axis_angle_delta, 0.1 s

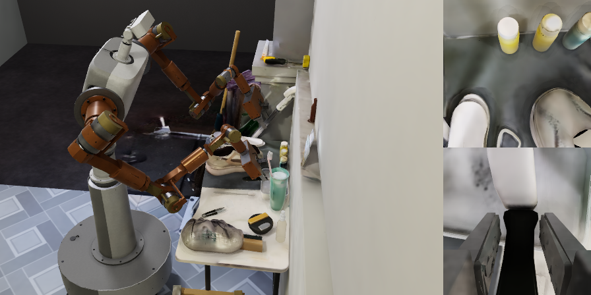R 530 4 91, 54 9 -84, 16 -99 0, 20. L 527 284 194, 53 -5 -85, -8 -100 1, 84. Camera 519 -1561 1300, -9 82 -56, 99 10 0

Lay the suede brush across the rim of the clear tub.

right position: 0.7 0.8 0.5; rotation: -0.01 0.00 -1.00 2.5; gripper: 0.0
left position: -0.1 -0.2 -0.2; rotation: 0.52 0.85 -0.05 0.2
